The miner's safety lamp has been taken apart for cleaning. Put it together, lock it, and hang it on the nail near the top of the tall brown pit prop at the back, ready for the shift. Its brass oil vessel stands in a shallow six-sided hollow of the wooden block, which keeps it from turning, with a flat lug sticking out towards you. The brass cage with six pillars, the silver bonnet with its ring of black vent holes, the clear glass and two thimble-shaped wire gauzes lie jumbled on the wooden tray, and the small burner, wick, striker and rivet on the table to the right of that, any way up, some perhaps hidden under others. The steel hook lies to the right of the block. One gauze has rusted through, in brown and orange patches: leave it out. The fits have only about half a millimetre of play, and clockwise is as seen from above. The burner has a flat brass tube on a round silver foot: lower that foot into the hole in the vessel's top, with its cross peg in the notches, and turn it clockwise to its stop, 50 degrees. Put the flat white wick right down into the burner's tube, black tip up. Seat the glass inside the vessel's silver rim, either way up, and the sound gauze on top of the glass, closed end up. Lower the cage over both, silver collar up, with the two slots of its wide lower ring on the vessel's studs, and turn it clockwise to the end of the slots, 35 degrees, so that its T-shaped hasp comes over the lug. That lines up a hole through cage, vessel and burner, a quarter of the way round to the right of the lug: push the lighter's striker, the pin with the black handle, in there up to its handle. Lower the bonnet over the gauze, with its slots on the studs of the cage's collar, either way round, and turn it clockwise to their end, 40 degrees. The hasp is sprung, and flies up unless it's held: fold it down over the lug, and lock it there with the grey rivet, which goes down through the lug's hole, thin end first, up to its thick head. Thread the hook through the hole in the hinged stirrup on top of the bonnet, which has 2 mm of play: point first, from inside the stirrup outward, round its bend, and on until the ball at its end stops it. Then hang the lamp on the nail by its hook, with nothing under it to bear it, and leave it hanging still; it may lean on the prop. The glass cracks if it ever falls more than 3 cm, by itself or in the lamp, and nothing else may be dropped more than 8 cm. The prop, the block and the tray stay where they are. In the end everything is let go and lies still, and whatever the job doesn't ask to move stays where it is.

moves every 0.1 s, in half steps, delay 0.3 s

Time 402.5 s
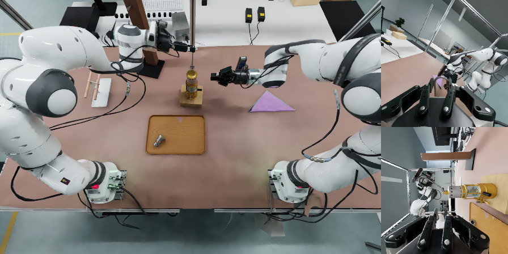C570 R524665378400501501501600500021e618577299 L503643403598520495507448415044e394582304

R497502501 L491498442541482504490
R497502501 L490500444539482503490
R497502501 L491502447537482504490
R497502501 L490504449535482503490
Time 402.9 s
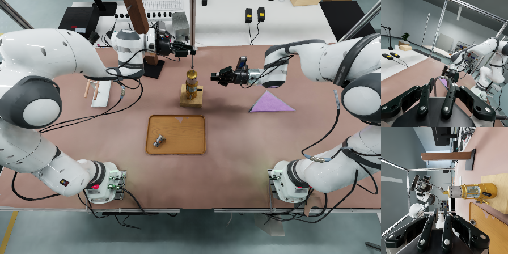C570 R524665378400501501501600500021e618577299 L503641398598521508514467407044e392576295

R497502501 L489506453532482504490
R496502503 L490506456529480505490
L490508460527480506490
L492508461522480505490
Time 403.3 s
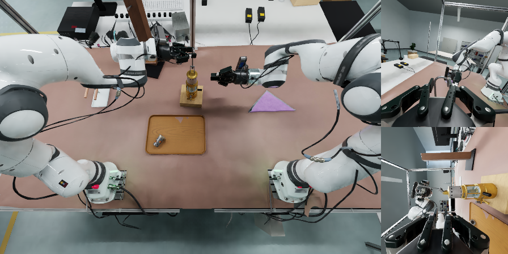C570 R524665378400501501501600500021e618577299 L503640394596519519522480404044e390573289

L492508466520480504490
L491508467516480504490
L490506472513478505490
L491506475510478506490
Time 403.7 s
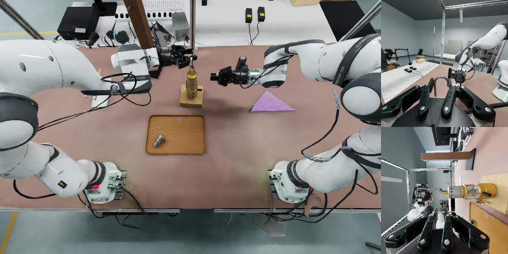C570 R523665378400501501501600500021e618577300 L503640392594517531533491406044e389571285

L491502475509486505490
L491498475506492506490
L489494478504496505490
L488490480
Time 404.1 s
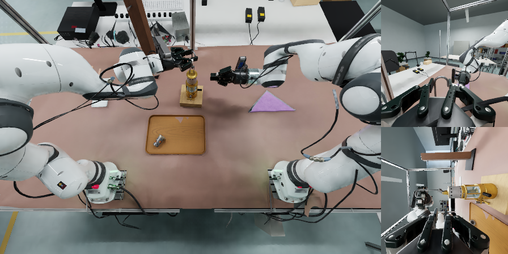C570 R523665379400501501501600500021e618578300 L504640391589516542543496410044e389570282

L491484479
L494480478
L494476478
L493472480
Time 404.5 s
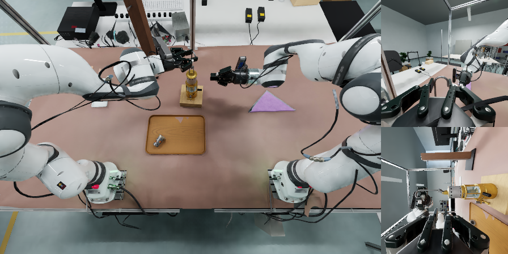C570 R523665379400501501501600500021e618578300 L503640391588517544545497411044e389570281

L493466480
L494462483
L494456483
L494450485
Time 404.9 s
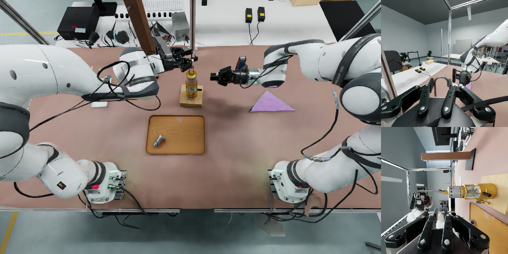C570 R523665379400501501501600500021e618578300 L503639390588517544545497411044e388569280

L493444487
L495440488506502497490
L495436488506502497490
L497430489508504498490
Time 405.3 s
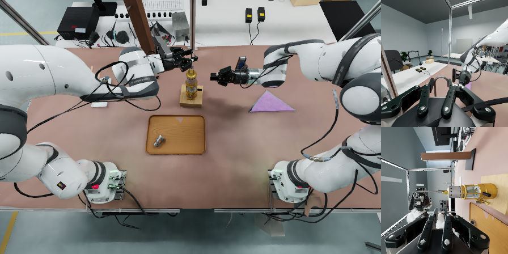C570 R523665379400501501501600500021e618578300 L503638389587519545546497411044e388569280

L497424489508504498490
L497420489509504496490
L497420489509502496490
L497420489510502494490
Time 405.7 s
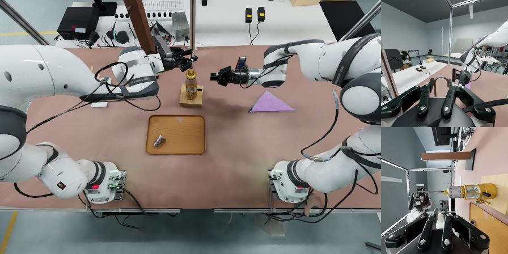C570 R523665379400501501501600500021e618578300 L503638389587520545546496411044e388569279

L499420490510502494490
L499420490510504494490
L499420490511504492490
L499420490511504492490
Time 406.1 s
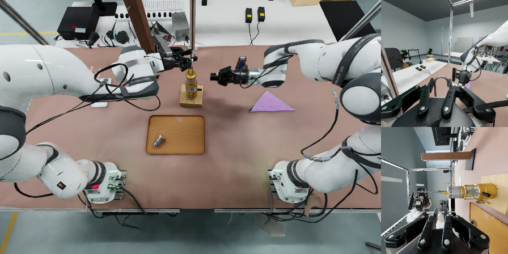C570 R523665379400501501501600500021e618578300 L503638389587521545546496412044e388569279

L499420490511502492490
L500424491511502492490
L500436491508502493490
L501460494506502494490
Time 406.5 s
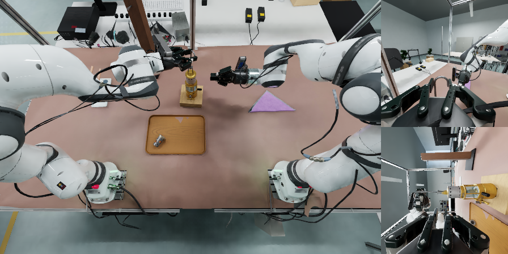C570 R523665379400501501501600500021e618578300 L502637389587521544546497411044e387569278

L502486497
L503510499
L503522499
L503520502
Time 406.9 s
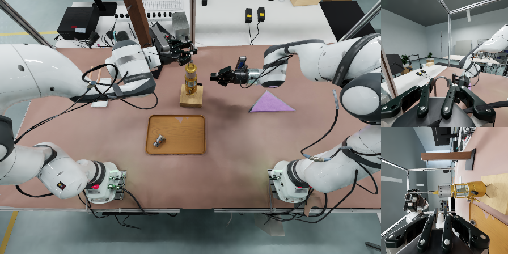C570 R523665379400501501501600500021e618578300 L502626388588516545546499411044e385568275

L504510505
L507502508
L506494510
L504492509
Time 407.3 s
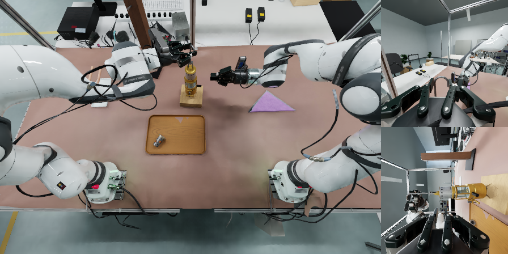C570 R523665379400501501501600500021e618578300 L502628387588517544545499411044e384567275

L501492510
L502494508
L501498507
L503502504
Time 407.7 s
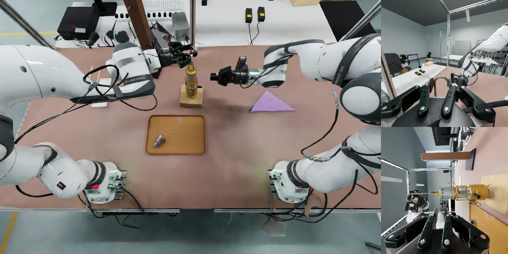C570 R523665379400501501501600500021e618578300 L502629387589516544544498410044e385568275

L502504501
L500504500
hold
hold
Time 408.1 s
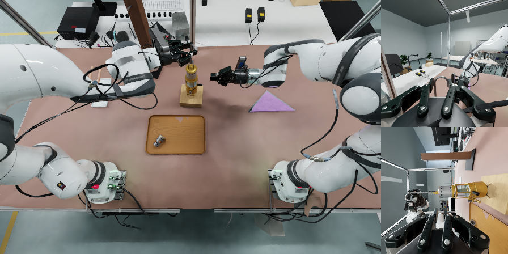C570 R523665379400501501501600500021e618578300 L502628388588515544545498411044e385568276

hold
hold
hold
hold
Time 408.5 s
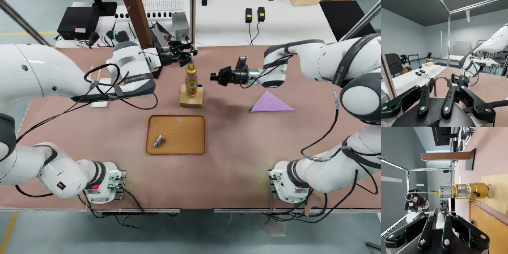C570 R523665379400501501501600500021e618578300 L502628388588516544545498411044e385568276

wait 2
L497500501
L495500502
L486498508499496502490
L479498513
L465498522498494499490
L454496529499492497490
L441496536497490496490
L432494540496490495490
L424494542496488495490
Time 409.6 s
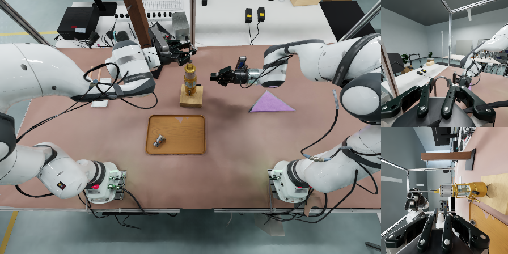C570 R523665379400501501501600500021e618578300 L500629391587517546547499412044e385568276

L417494543494488494490
L412494543495488493490
L409494541493488492490
L430494523495492493490
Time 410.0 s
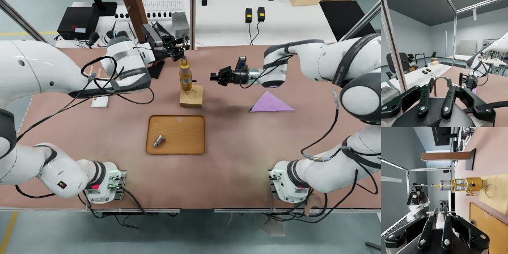C570 R523665379400501501501600500021e618578300 L491629399584517552553498415044e384568277

L431492521495494493490
L429492520495494493490
L437492518493494492490
L430492523494494490490
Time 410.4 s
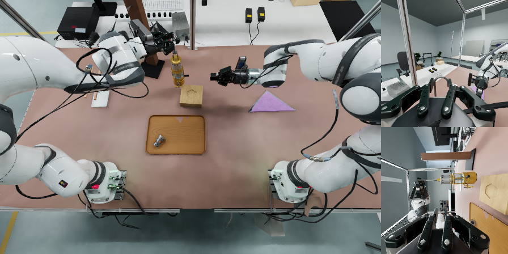C570 R523665379400501501501600500021e618578300 L479629407580517558559496420044e382568278

L426492526494492490490
L433492522496494491490
L427492528496492491490
L423494531495492493490
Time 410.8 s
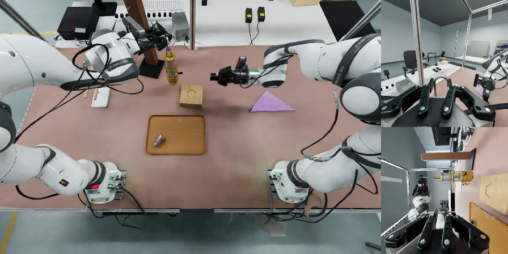C570 R523665379400501501501600500021e618578300 L470629414577517562564493423044e381568278

L430494527495494493490
L427494533496492491490
L425492536494492490490
L436494533494492490490
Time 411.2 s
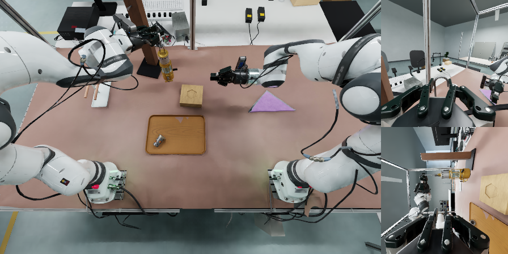C570 R523665379400501501501600500021e618578300 L459628420573517566568492427044e380568279

L433494538494492490490
L432494545496492491490
L445494541496494491490
L442496548496492491490
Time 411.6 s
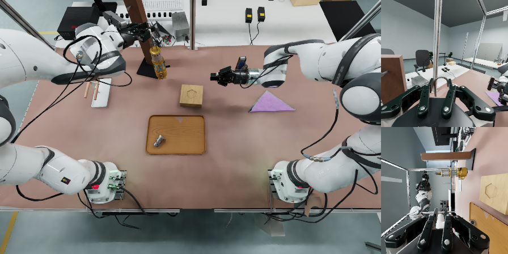C570 R523665379400501501501600500021e618578300 L448628426569517571572489432044e378568279

L437498552493490492490
L451502544495494493490
L446502548495492493490
L443504549495492493490
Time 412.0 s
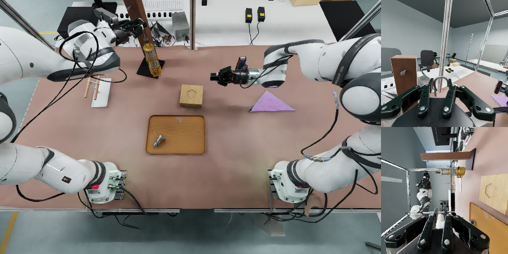C570 R523665379400501501501600500021e618578300 L438627432565516574576487436044e378568281

L458504539495494493490
L458502539495494493490
L461502538495494493490
L468502533495496493490
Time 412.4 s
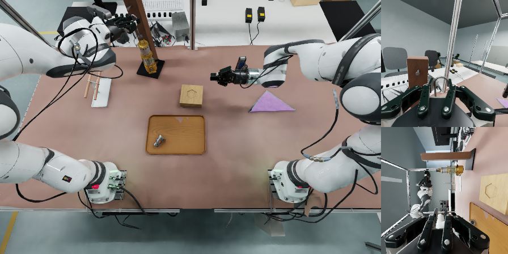C570 R523665379400501501501600500021e618578300 L430627437562516577579486440044e377569283

L469502531495496493490
L473504528494496494490
L475504525494498494490
L479506521496498495490
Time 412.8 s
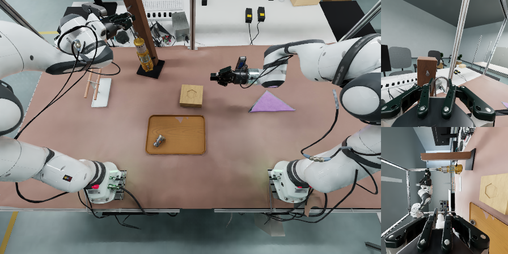C570 R523665379400501501501600500021e618578300 L424626442559516579581484443044e377569285

L480506519496498495490
L483506518496498495490
L483506518496498495490
L484506516496498495490
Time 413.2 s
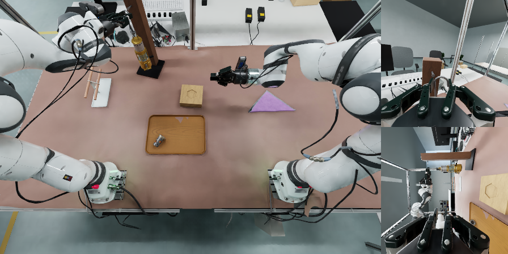C570 R523665379400501501501600500021e618578300 L421626444558517580582483444044e377570287

L487506516496498495490
L487506516496498495490
L490506513496500495490
L492506510496500495490
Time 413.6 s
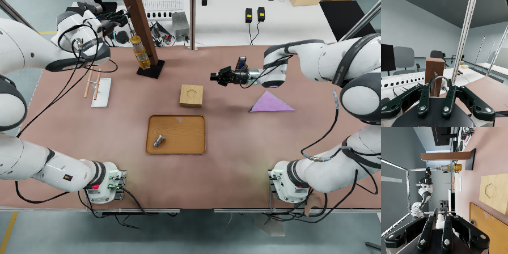C570 R523665379400501501501600500021e618578300 L419626446557517581582483446044e377570288

L495508509496500495490
L496508507496500495490
L496506507496500495490
L496506507496500495490
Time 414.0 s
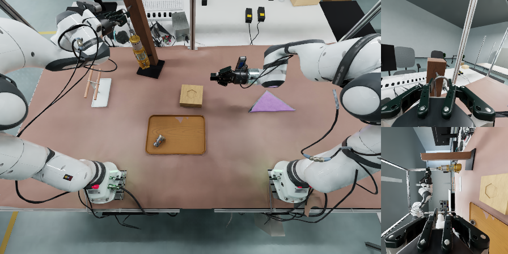C570 R523665379400501501501600500021e618578300 L418626447556517581582483446044e377570288

L497506505
L498504503
hold
hold
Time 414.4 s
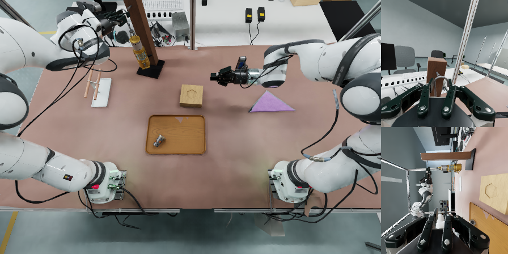C570 R523665379400501501501600500021e618578300 L417627447556517581582481446044e377570289

hold
hold
hold
hold
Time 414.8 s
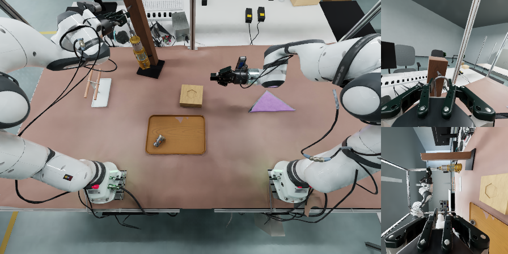C570 R523665379400501501501600500021e618578300 L417627447556518581582481447044e378571289

hold
hold
hold
hold
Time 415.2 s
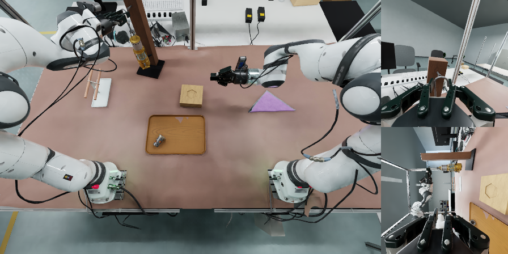C570 R523665379400501501501600500021e618578300 L417627448557517581582481446044e378571289

L502496505
L503490511
L505490519
L507492529
L508498534
L509504537
L509508537
L509508537
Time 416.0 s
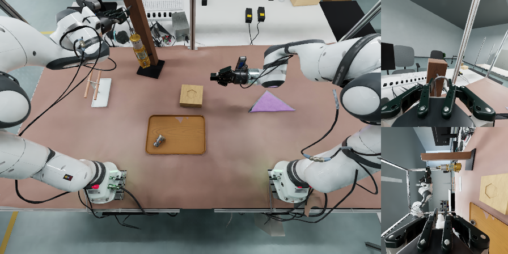C570 R523665379400501501501600500021e618578300 L418625449557516580582480446044e378571290

L508506534
L507504533
L506504531
L505504528
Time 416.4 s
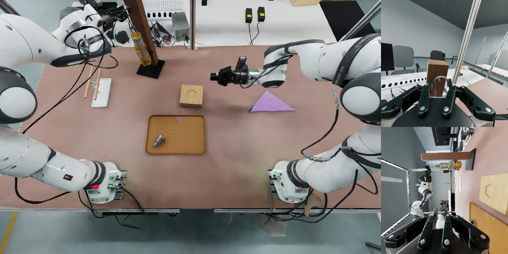C570 R523665379400501501501600500021e618578300 L419625453558516580581480445044e379572293

L503506524
L502506522
L501506519
L500506516
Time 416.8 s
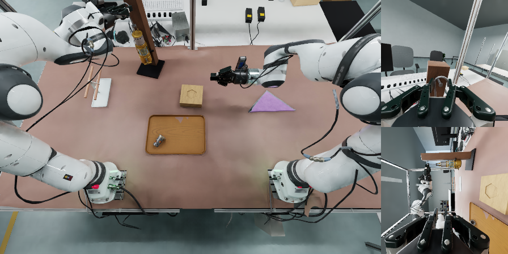C570 R523665379400501501501600500021e618578300 L420625456558516580581480445044e380574296

L500506516
L498506515
L498510515
L499514513
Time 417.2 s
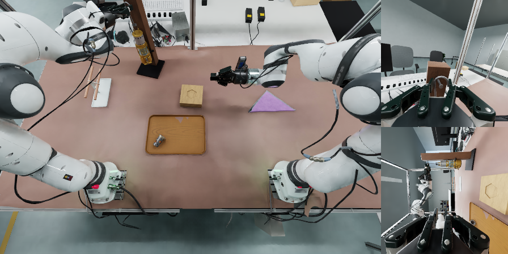C570 R523665379400501501501600500021e618578300 L421625457558516580581480445044e380574297

L499518513
L498522512
L498522512
L498522512
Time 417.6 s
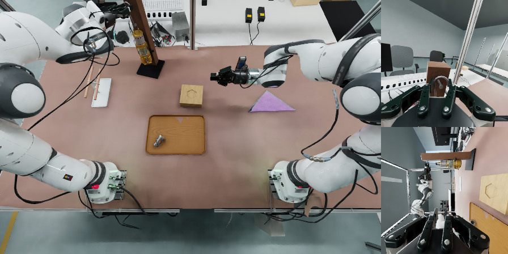C570 R523665379400501501501600500021e618578300 L421625457558516580581480445044e381575297

L499520511
L499520511
L499518511
L499516511
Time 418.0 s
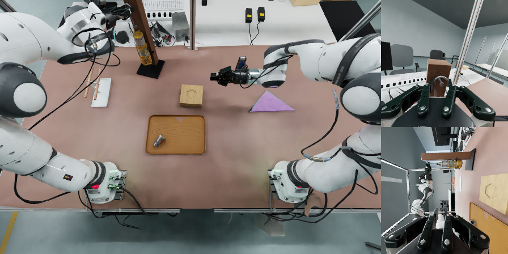C570 R523665379400501501501600500021e618578300 L421628458558518580581480445044e381575298

L497516510
L497514510
L497510510
L498508508
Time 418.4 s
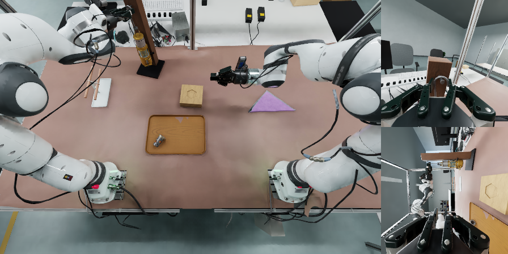C570 R523665379400501501501600500021e618578300 L421630458558518579581480445044e381575299

L498508508
L498508508
L498508508
L499508506
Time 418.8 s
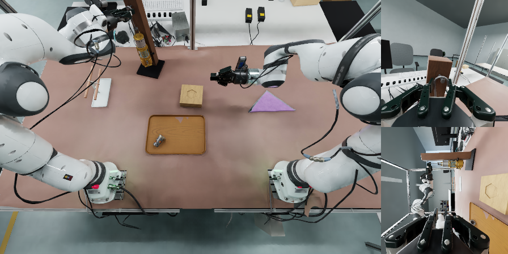C570 R523665379400501501501600500021e618578300 L421630458558518579581480445044e381576299

L499508506
L500508504
L498508503
L499506502
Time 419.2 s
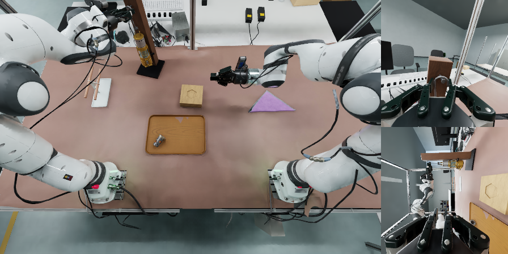C570 R523665379400501501501600500021e618578300 L421630459557517580582480446044e381576299

L499506502
L498506499
L498506499
L498506499
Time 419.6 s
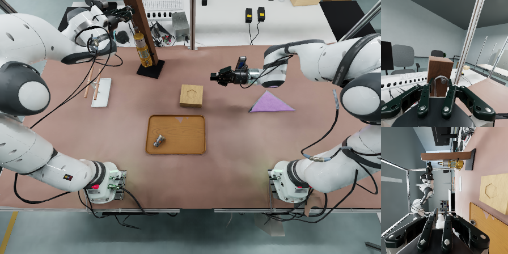C570 R523665379400501501501600500021e618578300 L421630459557516580582480446044e381576300

L498506499
L498506499
L498506499
L498506499498500499518
L498506499498500499518
L498506499498500499518
L497516496497500501511
L501544487492500502500
L504552484491500504500
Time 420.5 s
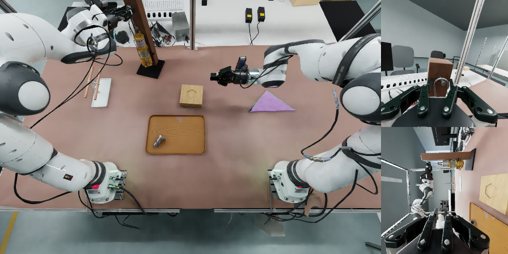C570 R523665379400501501501600500021e618578300 L420626461557513581582481446062e381576300

L503548486492500502500
L503536490494500503500
L500520496
L501506498
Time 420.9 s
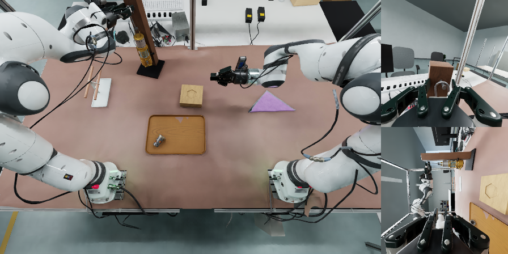C570 R523665379400501501501600500021e618578300 L420629460557515581582480446062e381576300

hold
L497496494
L492494486
L482492470
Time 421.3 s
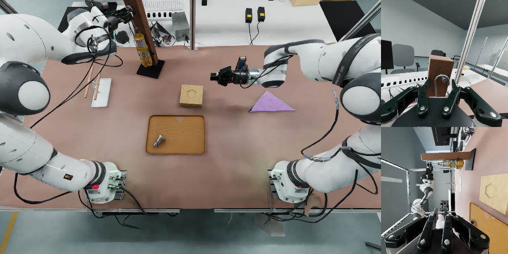C570 R523665379400501501501600500021e618578300 L420631459557517580582479446062e381576300

L474490456
L469486437
L467484427
L470482426
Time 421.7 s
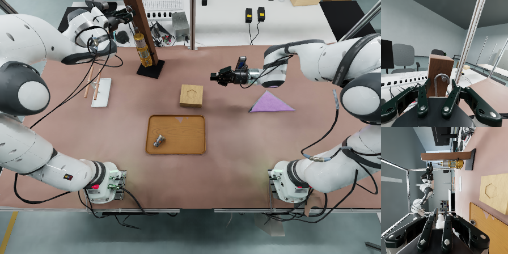C570 R523665379400501501501600500021e618578300 L420632458557517581582480447062e381576299

L475482429
L479484438
L482486449
L487488458
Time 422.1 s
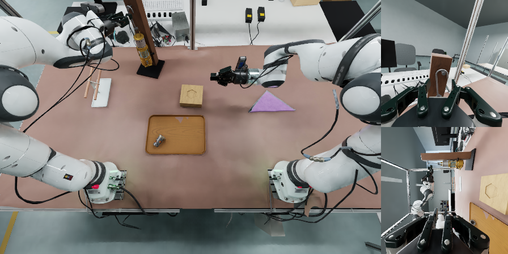C570 R523665379400501501501600500021e618578300 L416632450556519581583480448062e378572293

L488488464
L488486468
L488484468505502496500
L488484468505502496500
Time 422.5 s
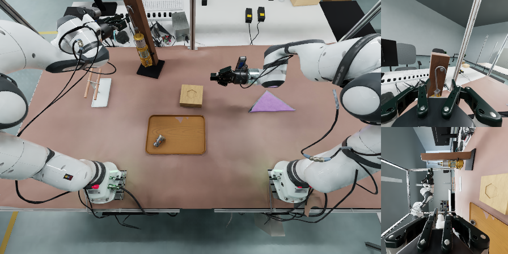C570 R523665379400501501501600500021e618578300 L415632445556519581583480448062e377570288

L489482474505502496500
L491482479506502497500
L493482484506502497500
L492482489506502497500
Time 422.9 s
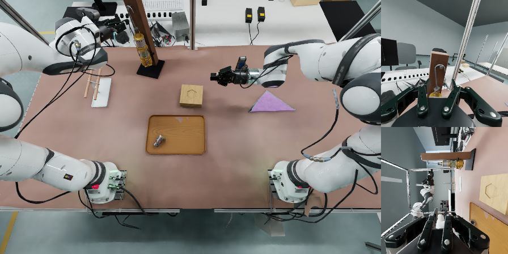C570 R523665379400501501501600500021e618578300 L414632442556520581583480448062e376569286

L493484492505502496500
L493482492505502496500
L493486492
L495490493
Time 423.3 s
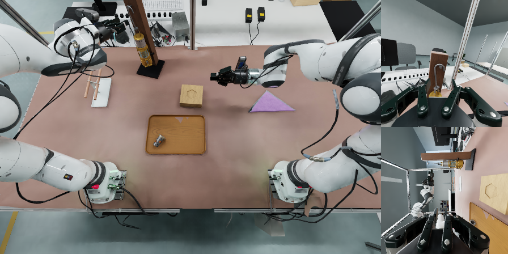C570 R523665379400501501501600500021e618578300 L414632441556519581583480447062e375569285

L498494495
hold
hold
hold
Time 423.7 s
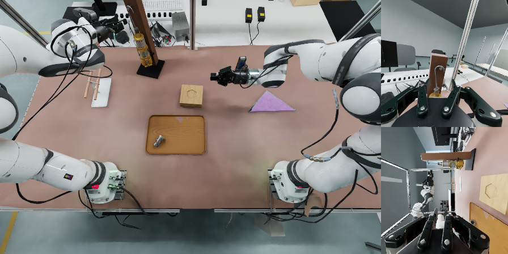C570 R523665379400501501501600500021e618578300 L413630440557517581582480446062e375569284

L503502504
L503502504
L501502503
L503502504
